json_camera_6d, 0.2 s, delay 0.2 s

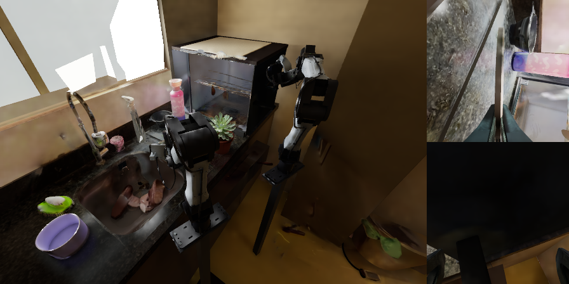R 305 -296 939, -50 2 87, 80 -37 47, 98. L -196 13 888, -29 -21 93, -9 -97 -24, 5. Camera 661, 0 -79 -62
{"right": {"position": [0.305, -0.296, 0.939], "rotation": [-0.326, -0.930, -0.169, 0.802, -0.366, 0.472], "gripper": 0.098}, "left": {"position": [-0.196, 0.013, 0.888], "rotation": [-0.952, 0.151, -0.266, -0.086, -0.967, -0.241], "gripper": 0.005}}

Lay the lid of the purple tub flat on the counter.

{"right": {"position": [0.305, -0.296, 0.939], "rotation": [-0.326, -0.930, -0.169, 0.802, -0.366, 0.473], "gripper": 0.098}, "left": {"position": [-0.154, -0.011, 0.931], "rotation": [-0.994, 0.042, -0.105, -0.017, -0.973, -0.230], "gripper": 0.000}}
